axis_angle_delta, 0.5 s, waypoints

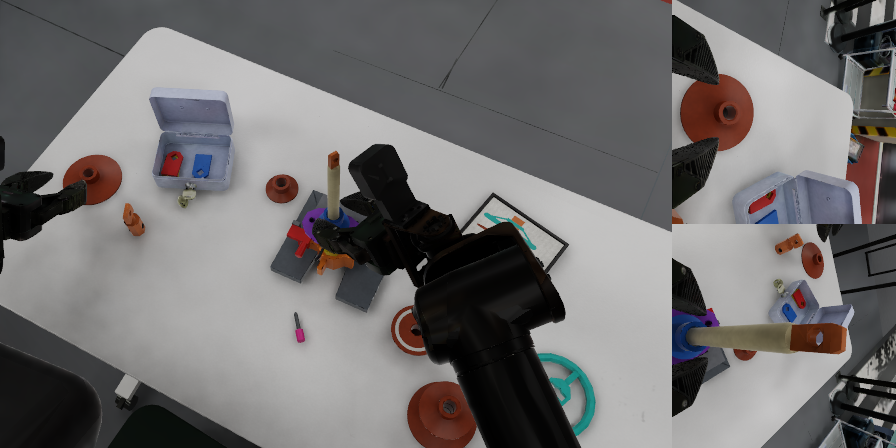R 522 -5 164, 26 71 -65, 94 -34 0, 40. L 409 422 67, 74 20 -64, 25 -97 -1, 51. Camera 157 -213 954, 40 22 -89, 49 -87 0

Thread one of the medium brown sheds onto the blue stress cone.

right position: -1.1 -2.7 2.0; rotation: -0.07 0.17 -0.98 0.6; gripper: 4.3
left position: 0.0 0.0 0.0; gripper: 5.2
